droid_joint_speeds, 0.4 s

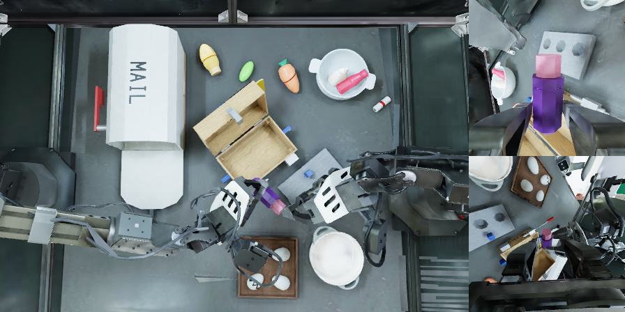R joints -9 -22 42 37 40 -151, -30 -117 195, -31 58 -75, -39 64 66, 44. L joints -12 13 16 61 33 -19, -2 -57 151, 34 -69 -64, -62 35 -70, 30. Camera -8 0 851, 11 -1 -99, 0 -100 1

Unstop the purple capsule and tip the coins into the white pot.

[0.04, 0.09, 0.03, 0.06, -0.13, -0.06, 0.28, 0.00, 0.00, 0.00, 0.00, 0.00, 0.00, 1.00]
